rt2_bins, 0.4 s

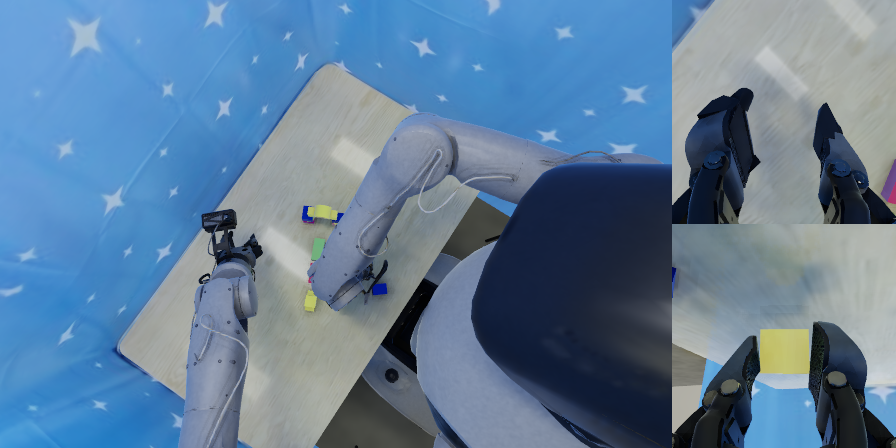R 247 -24 46, -11 -39 -91, 97 -26 0, 35. L 513 118 125, 41 -40 -82, -70 -72 0, 39. Camera 260 88 1032, 10 -14 -98, -82 -57 0

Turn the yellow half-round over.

0 128 129 113 128 128 130 203 128 128 128 128 128 128 174
